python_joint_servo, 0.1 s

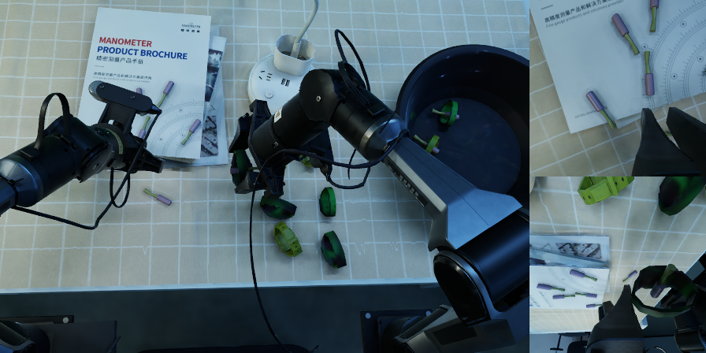R joints 31 99 -71 31 61 99, 253 -31 130, -12 45 -88, -99 -14 6, 61. L joints -34 89 -48 12 32 -18, 300 147 76, 35 -11 -93, -35 -94 -2, 20. Camera 5 -1 851, 31 -8 -95, -1 -100 9
right.servo_j([0.544, 1.725, -1.236, 0.536, 1.065, 1.721])
right.gripper.move(0.061)
left.servo_j([-0.589, 1.554, -0.846, 0.212, 0.561, -0.310])
left.gripper.move(0.020)

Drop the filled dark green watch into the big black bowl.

right.servo_j([0.326, 1.597, -1.103, 0.551, 1.089, 1.647])
right.gripper.move(0.050)
left.servo_j([-0.597, 1.575, -0.863, 0.258, 0.534, -0.419])
left.gripper.move(0.021)
